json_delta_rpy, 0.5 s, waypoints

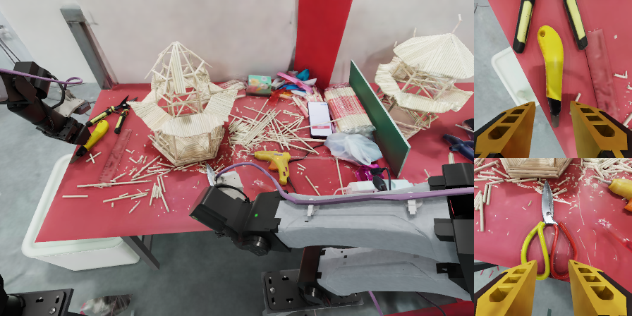R 175 -140 49, 61 12 -78, 22 -98 2, 39. L 438 293 52, 28 -13 -95, -39 -92 1, 45. Camera -83 -118 589, 61 -8 -79, -9 -100 4

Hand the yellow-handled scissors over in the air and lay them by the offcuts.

{"right": {"position": {"x": 5.7, "y": 7.2, "z": 9.1}, "rotation": {"roll": 0.5, "pitch": -1.0, "yaw": -1.0}}, "left": {"position": {"x": 0.6, "y": -1.8, "z": 25.6}, "rotation": {"roll": -0.1, "pitch": -1.6, "yaw": -1.0}, "grip": 0.50}}
